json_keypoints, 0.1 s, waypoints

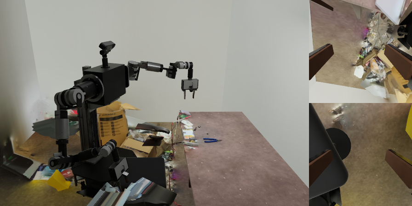R 465 -478 -213, 21 1 -98, -4 -100 -2, 74. L 633 452 109, 0 0 -100, -80 -60 0, 74. Base. Camera 1152 -1631 830, -36 87 -34, 93 38 0
{"right": {"points": [439.6, -479.5, -95.3, 467.3, -431.0, -211.5, 463.2, -524.9, -213.6]}, "left": {"points": [633.6, 451.2, 228.8, 595.7, 423.3, 108.8, 670.8, 479.9, 108.8]}, "base": [0.0, 0.0, 0.000]}

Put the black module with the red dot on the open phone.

{"right": {"points": [439.7, -479.6, -94.4, 467.4, -431.1, -210.6, 463.3, -525.0, -212.7]}, "left": {"points": [633.6, 451.6, 228.9, 595.6, 423.3, 109.1, 670.9, 479.7, 108.8]}, "base": [14.8, -2.4, -0.027]}
